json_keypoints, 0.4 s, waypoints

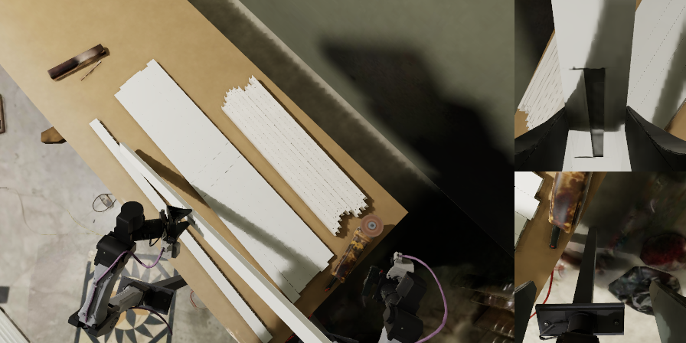R 272 -430 304, 43 -1 -90, -3 -100 0, 87. L 324 214 392, 37 -84 -39, -79 -6 -61, 41. Camera 287 -26 1456, 22 6 -97, 25 -97 -1
{"right": {"points": [220.3, -429.1, 412.4, 273.5, -376.7, 304.3, 270.6, -483.7, 304.0]}, "left": {"points": [280.5, 315.5, 438.8, 300.5, 212.7, 372.8, 348.5, 216.1, 410.3]}}

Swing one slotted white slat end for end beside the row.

{"right": {"points": [220.3, -429.1, 412.5, 273.6, -376.7, 304.4, 270.7, -483.7, 304.1]}, "left": {"points": [323.4, 318.2, 321.4, 327.4, 244.9, 225.9, 343.6, 237.2, 234.6]}}
